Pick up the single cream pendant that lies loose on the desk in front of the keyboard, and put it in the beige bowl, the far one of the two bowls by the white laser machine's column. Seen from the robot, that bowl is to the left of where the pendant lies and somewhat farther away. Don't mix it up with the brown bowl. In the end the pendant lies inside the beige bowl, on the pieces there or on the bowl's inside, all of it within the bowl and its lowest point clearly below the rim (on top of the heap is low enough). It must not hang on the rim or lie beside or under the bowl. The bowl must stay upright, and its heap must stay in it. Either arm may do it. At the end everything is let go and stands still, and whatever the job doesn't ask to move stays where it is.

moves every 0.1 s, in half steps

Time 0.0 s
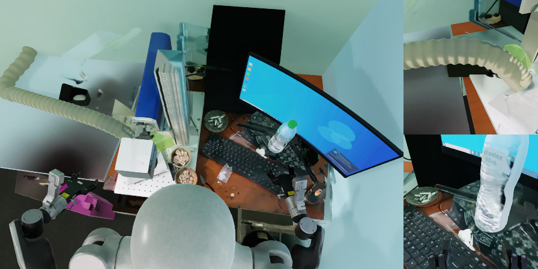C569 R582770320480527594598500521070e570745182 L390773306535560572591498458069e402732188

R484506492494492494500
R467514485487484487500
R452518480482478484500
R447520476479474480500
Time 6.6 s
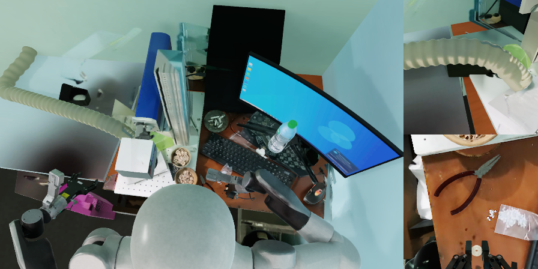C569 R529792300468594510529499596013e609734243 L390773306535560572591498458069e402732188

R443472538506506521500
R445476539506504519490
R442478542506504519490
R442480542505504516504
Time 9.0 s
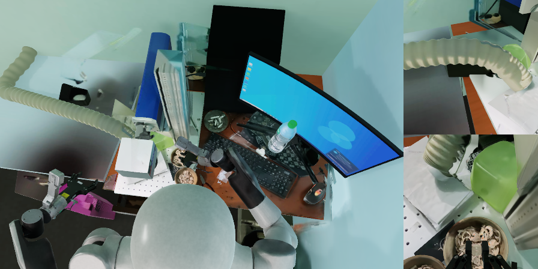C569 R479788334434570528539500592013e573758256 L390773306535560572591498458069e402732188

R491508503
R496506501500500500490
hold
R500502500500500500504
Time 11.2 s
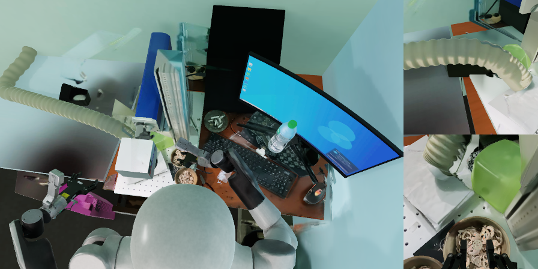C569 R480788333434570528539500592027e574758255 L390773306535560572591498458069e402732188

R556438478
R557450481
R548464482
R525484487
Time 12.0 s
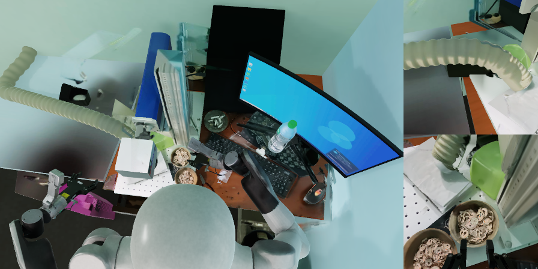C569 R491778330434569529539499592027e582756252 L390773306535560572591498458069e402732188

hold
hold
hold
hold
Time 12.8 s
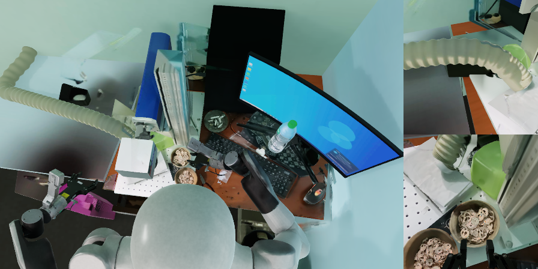C569 R490778329434569528539500592027e582756252 L390773306535560572591498458069e402732188

done
